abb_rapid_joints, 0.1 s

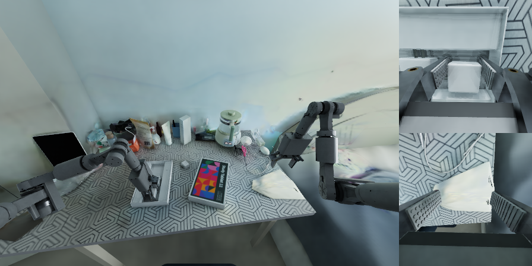R joints -59 80 120 -106 19 140 -2, 511 -412 117, 3 0 -100, 0 -100 0, 81. L joints 41 75 -45 -104 -59 95 9, 419 216 21, 1 -18 -98, -100 -7 0, 52. Torso joints 26. Base. Camera 55 0 650, 81 0 -58, 0 -100 0
T_ROB_R: MoveAbsJ [-59.5,80.0,119.7,-106.2,18.6,139.6,-2.0], vmax, fine, tool0;
T_ROB_R: g_MoveTo 80.6;
T_ROB_L: MoveAbsJ [40.7,74.8,-44.6,-104.3,-59.1,95.1,8.8], vmax, fine, tool0;
T_ROB_L: g_MoveTo 52.5;
Set_torso [26.0];
Set_base [0.0,0.0,0.0];

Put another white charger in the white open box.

T_ROB_L: MoveAbsJ [40.7,74.8,-44.6,-104.3,-59.0,95.2,8.8], vmax, fine, tool0;
T_ROB_L: g_MoveTo 66.6;
